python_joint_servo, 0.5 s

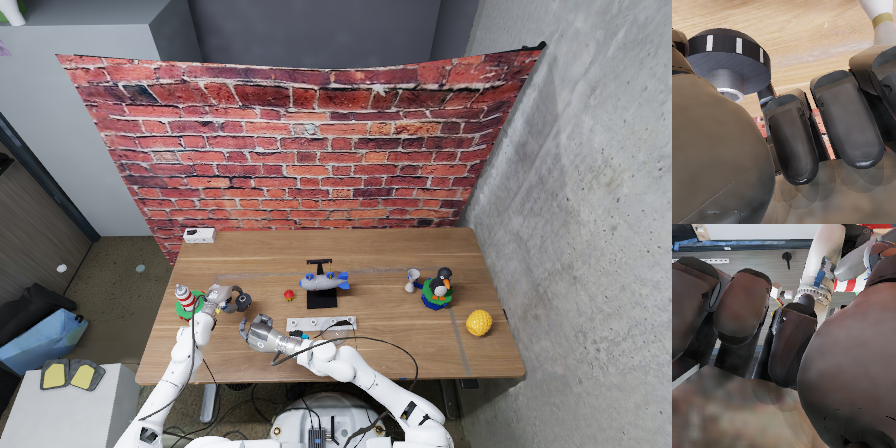R joints -39 -21 -50 -125 -125 29 7, 431 228 266, 92 27 -29, 10 -86 -50, 49, tips -71 -134 230, -66 -195 230, -30 -140 134, -6 -137 140, 10 -146 127. L joints 59 57 9 -105 21 14 -16, 580 335 113, 13 -30 -94, 92 40 0, 58, tips -66 138 220, -68 212 220, -28 154 120, -7 157 116, 12 162 110. Camera -71 -41 1339, 65 0 -76, -2 -100 -1
right.servo_j([-0.675, -0.368, -0.878, -2.190, -2.182, 0.506, 0.115])
right.gripper.move(0.049)
right.move_thumb(-0.071, -0.134, 0.230)
right.move_index(-0.066, -0.195, 0.230)
right.move_middle(-0.030, -0.140, 0.134)
right.move_ring(-0.006, -0.137, 0.140)
right.move_little(0.010, -0.146, 0.127)
left.servo_j([1.022, 0.992, 0.156, -1.832, 0.374, 0.247, -0.271])
left.gripper.move(0.058)
left.move_thumb(-0.066, 0.138, 0.220)
left.move_index(-0.068, 0.212, 0.220)
left.move_middle(-0.028, 0.154, 0.120)
left.move_ring(-0.007, 0.157, 0.116)
left.move_little(0.012, 0.162, 0.110)

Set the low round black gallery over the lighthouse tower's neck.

right.gripper.move(0.051)
right.move_middle(-0.030, -0.139, 0.134)
left.servo_j([1.033, 1.112, -0.051, -1.776, 0.258, 0.213, -0.380])
left.gripper.move(0.014)
left.move_middle(-0.028, 0.153, 0.120)
